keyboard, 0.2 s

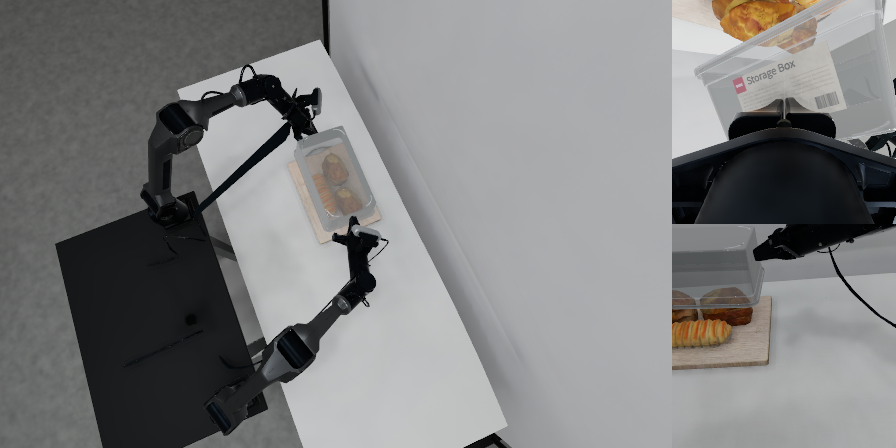R 55 1001 234, -8 38 92, -93 -37 8, 0. L -72 981 523, 53 82 -20, 3 22 98, 0. Camera 1183, 0 98 22, 100 0 0

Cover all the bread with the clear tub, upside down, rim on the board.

R> f1 w1 L> f1
